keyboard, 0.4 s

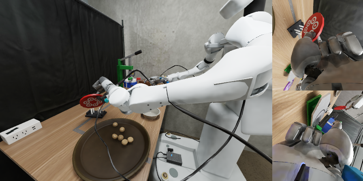R 119 250 921, -69 16 -70, 65 -27 -71, 66, tips -28 -119 246, -26 -201 247, -3 -140 142, 17 -141 135, 35 -148 125. L -225 217 513, -83 53 17, -27 -66 70, 7, tips -54 157 218, -55 173 221, -30 149 127, -9 151 124, 10 157 116. Camera 407, 0 34 94, 100 1 0

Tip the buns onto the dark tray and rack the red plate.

L> a2 f4 w8 k4 e2 j3 x7
